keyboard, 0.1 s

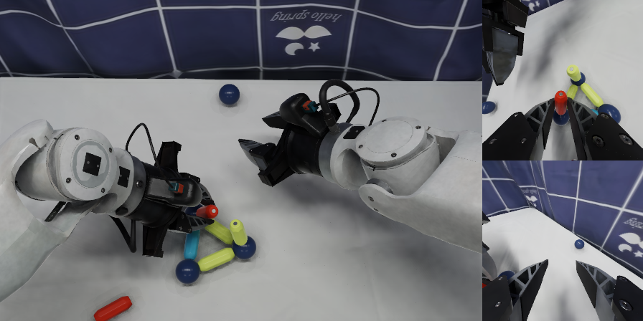R 27 727 439, -62 57 53, 65 1 76, 48. L -51 756 332, 58 81 12, -15 25 -96, 18. Camera 815, 0 88 48, 100 0 0

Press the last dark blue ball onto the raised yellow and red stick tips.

R> a6 f5 w25 i1 e7 j1 L> x14
